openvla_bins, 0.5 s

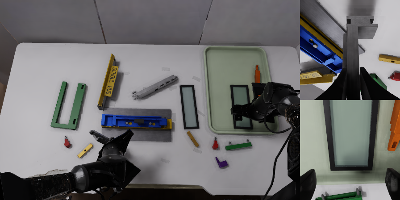R 351 64 914, -2 37 93, 100 5 0, 81. L -120 147 815, -16 -8 98, -68 73 -5, 14. Camera 929, 1 -37 -93

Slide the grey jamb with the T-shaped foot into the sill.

128 128 128 128 128 128 209 129 116 129 148 125 198 0
